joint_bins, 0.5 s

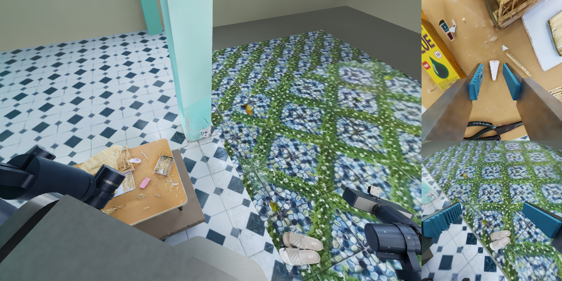R joints 111 -91 72 78 -10 -53 -157, 634 -404 168, 74 0 -68, 0 -100 -1, 92. L joints -107 -89 8 -88 8 86 65, 219 703 37, 17 6 -98, 30 -95 -1, 30. Torso joints 491. Base. Head 22 52. Camera 145 29 860, 57 23 -79, 38 -93 1

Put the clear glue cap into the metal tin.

128 128 128 128 128 128 128 254 132 127 127 137 124 118 131 80 128 128 128 128 128 128
